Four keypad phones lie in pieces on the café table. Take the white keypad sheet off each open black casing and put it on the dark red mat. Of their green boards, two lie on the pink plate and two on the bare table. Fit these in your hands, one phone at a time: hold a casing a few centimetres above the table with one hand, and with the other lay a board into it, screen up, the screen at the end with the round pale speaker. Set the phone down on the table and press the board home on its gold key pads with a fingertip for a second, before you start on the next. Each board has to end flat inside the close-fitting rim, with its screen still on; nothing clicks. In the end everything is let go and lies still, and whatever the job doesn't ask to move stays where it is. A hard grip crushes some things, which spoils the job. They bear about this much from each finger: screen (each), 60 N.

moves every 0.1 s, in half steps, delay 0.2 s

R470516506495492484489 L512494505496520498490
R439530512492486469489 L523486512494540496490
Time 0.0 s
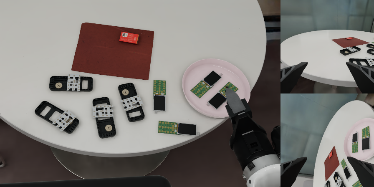C557 R560677356481520596538592489073e553663218 L427700362543520588590501456073e449672244

R404540519489476455494 L528474524492556497495
R384550522486472445500 L538474529490568499500
R374548525486470443500 L540474537490566503500e372452609
R372548527486470443500 L539478539490560505500e384430612
R374550527486468443500 L536494529489550511500
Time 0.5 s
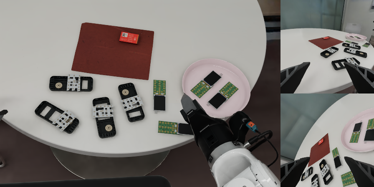C557 R543687359477536590567573488062e558665223 L436698364575523562565493424064e430670259

R372550529486468443500 L532494530491540513500
R374548531488470443500 L538496529493534516500
R372546531488470445500 L536502529493532520500
R390538526489474455500 L559514542492530532500
R408528524493480463500 L576526555493530546500
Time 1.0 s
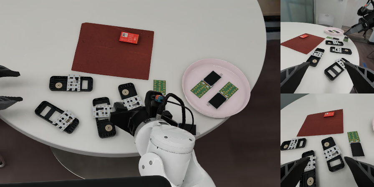C557 R509704366483564575598521505062e556672247 L449696372592534521526489404064e412651286

R451514515495490480500 L604532565500518556500
R477500506e504498528 L610540568505502567500
Re521498517 L583544542508498555500
R504500502 L562538524507496541500e522504506
L529522510504496522500e506500502
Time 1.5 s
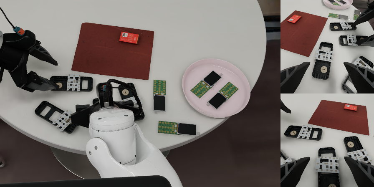C557 R494709369489571570599501515062e548673263 L468706387567574509519495402064e422640304

L512504499502502506500
hold
hold
hold
hold
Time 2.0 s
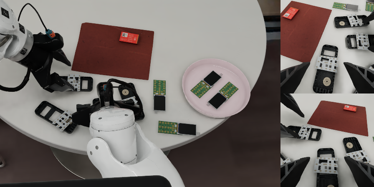C557 R494709369489571570599500515062e549673263 L474710389556582512521499402064e424641304

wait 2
R500514498500506500500 L500516498
R498530496500512500500 L500532498502502500500
R494534494500508500500 L504536496
R494530496 L506530496
R498518498 L506518498
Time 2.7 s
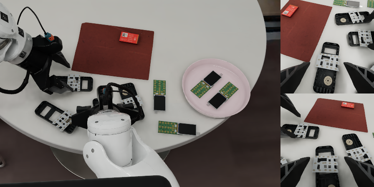C557 R495712369493570571599500510062e548673263 L473713389556582512521501402064e425641305

R500510498e513498509 L506510498
Re513498511 L504502500
L504502500
R500498502500500500481 L504500500500500500479
R500498500500500500481 L504498500500500500479
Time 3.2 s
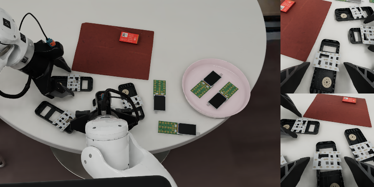C557 R494716369493571571600500510062e549673264 L474716389556582512521500402064e427641305

R500498500500500500490 L504498500500500500489
R500500500500500500494 L502500498500500500491
R500500500500500500494 L502500498500500500491
R500500500500500500494 L500502500500500500492
R500500500500500500504
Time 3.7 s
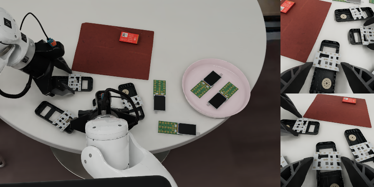C557 R494716369493571571600500510050e549673264 L474716389556582512520500402052e427641305

hold
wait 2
R504492506 L504492506500498500490
R507484515 L507484513
R521476544 L517476537500476500490
R533476568500502500500 L524476556500456500490
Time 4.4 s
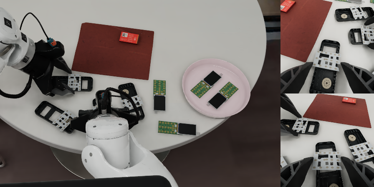C557 R495715369493571570599500510050e549673265 L474716389556582512521500402052e428641305

R550484594502504500500 L532484556500448498490
R555492604502506500500e520476582 L532496554500442498490
R561496608500506498500e522470586 L535512551500446498490
R558492610 L537522547500452496490
R550502592502504500500 L528524526498474496490
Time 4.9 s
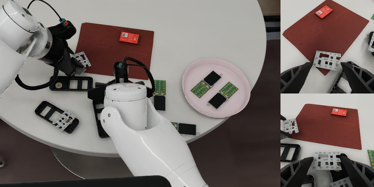C557 R503713386494571570600501508050e551670277 L478712403545583534558501419052e432644304

R543514575 L522522508498492496490
R525522544 L502510506
R514518523
R504510506 L502498502500500500514
L502500500500500500509
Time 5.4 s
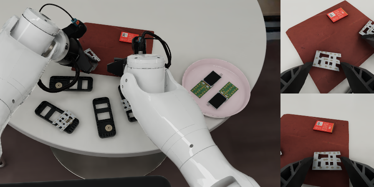C557 R514715407495571571600501506050e553663292 L483717410538582543575500433052e442644305

R498500502500500498514 L502500500500500500505
R498500502500500498510
R498500500500500500505
hold
hold
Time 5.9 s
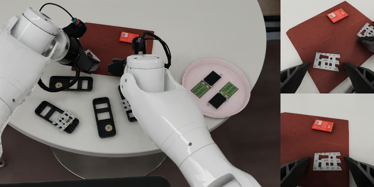C557 R514716407496571570600500506060e553662293 L483717410538582543575500433061e442644306

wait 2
R499490490 L494490500
R499480480 L486480499
R496474444502486500500 L464454499500500500484
R496474412500474500500 L450436497500500500484
R498488386498466500500 L440416502502500500491
R497492375500460500500 L436408498
